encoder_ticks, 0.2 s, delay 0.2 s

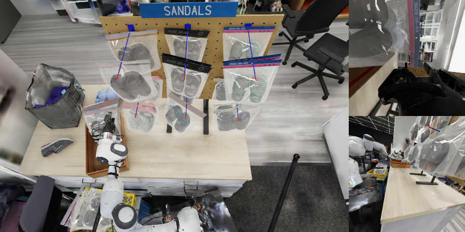R joints -107 -75 102 -94 16 180 147, 836 229 258, 94 -28 -21, 21 -5 98, 59. Camera 10 -1 1447, 48 -12 -87, -35 -94 -6
834,1193,3207,979,2227,4100,3720,59

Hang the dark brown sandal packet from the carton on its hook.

785,1213,3235,1029,2213,4092,3700,59
